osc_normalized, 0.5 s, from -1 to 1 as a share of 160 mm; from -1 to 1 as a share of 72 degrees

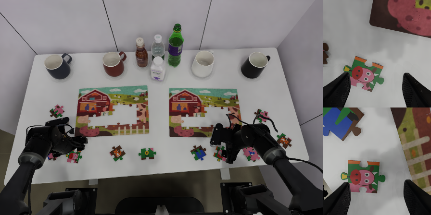R 177 -257 48, 4 11 -99, 93 -36 0, 60. L 183 322 51, 4 0 -100, 23 -97 1, 59. Camera 11 -3 848, 39 -2 -92, -3 -100 1

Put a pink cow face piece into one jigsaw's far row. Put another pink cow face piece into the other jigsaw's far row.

[-0.066, -0.030, -0.101, 0.010, -0.006, -0.015, -0.20, -0.126, 0.078, -0.110, 0.003, -0.005, -0.139, -0.20]
